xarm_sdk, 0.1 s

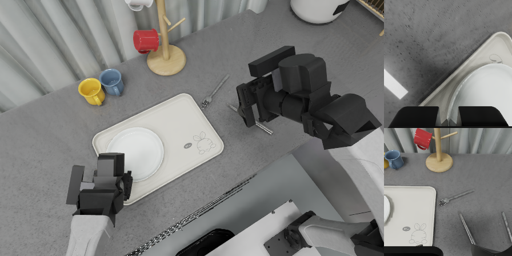R 340 -304 223, 76 -1 -65, -1 -100 1, 73. L 396 62 21, 49 2 -87, 70 -60 38, 1. Camera 153 -3 758, 36 -23 -90, -52 -86 1
right.set_servo_cartesian([340.0, -304.2, 222.9, 179.2, -49.3, 0.1])
right.set_gripper_position(843)
left.set_servo_cartesian([396.0, 62.0, 20.5, 156.1, -18.0, 57.3])
left.set_gripper_position(8)

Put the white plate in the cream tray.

right.set_servo_cartesian([343.7, -305.1, 219.2, 179.2, -49.1, -0.6])
right.set_gripper_position(411)
left.set_servo_cartesian([395.2, 63.3, 20.2, 156.6, -18.4, 57.1])
left.set_gripper_position(347)
